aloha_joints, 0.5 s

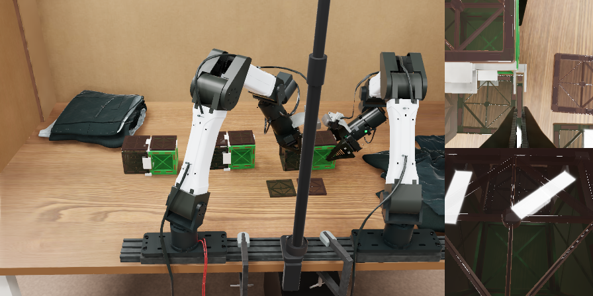R joints -4 129 85 -57 -49 -105, 379 -158 43, -6 75 -66, 100 9 1, 78. L joints -36 116 81 -35 23 47, 332 -61 79, 4 -51 -86, -100 -7 0, 6. Camera -862 171 862, 84 -1 -54, -1 -100 0
[-0.620, 2.021, 1.420, -0.616, 0.403, 0.816, 0.06, -0.072, 2.249, 1.488, -0.999, -0.847, -1.836, 0.84]

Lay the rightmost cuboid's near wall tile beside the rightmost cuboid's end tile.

[-0.585, 1.951, 1.362, -0.635, 0.400, 0.823, 0.00, -0.070, 2.245, 1.479, -0.989, -0.848, -1.833, 0.75]
